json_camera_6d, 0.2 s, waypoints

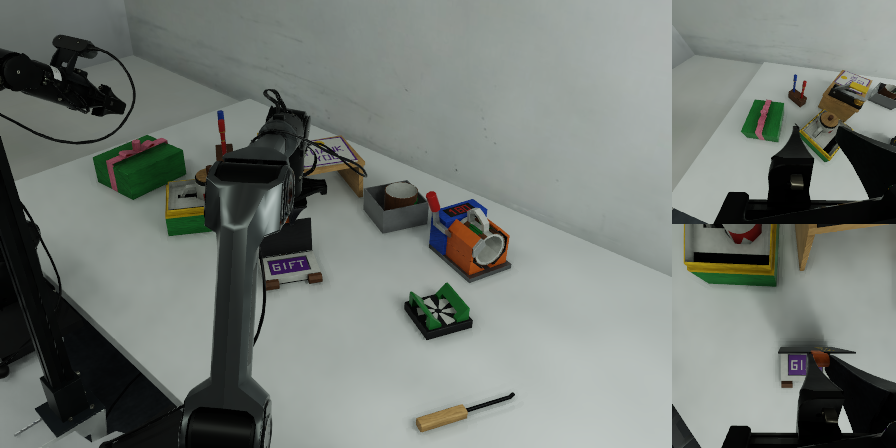R -94 -11 1197, -8 64 77, 97 -13 21, 18. L -419 -222 1225, 41 9 91, 86 29 -42, 49. Camera 738, -1 -84 -54
{"right": {"position": [-0.094, -0.011, 1.197], "rotation": [-0.236, -0.760, 0.605, 0.968, -0.131, 0.213], "gripper": 0.018}, "left": {"position": [-0.419, -0.222, 1.225], "rotation": [0.299, -0.953, -0.040, 0.860, 0.287, -0.422], "gripper": 0.049}}

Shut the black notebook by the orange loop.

{"right": {"position": [-0.090, -0.002, 1.183], "rotation": [-0.246, -0.751, 0.613, 0.966, -0.138, 0.218], "gripper": 0.017}, "left": {"position": [-0.419, -0.222, 1.225], "rotation": [0.299, -0.953, -0.039, 0.861, 0.287, -0.421], "gripper": 0.050}}
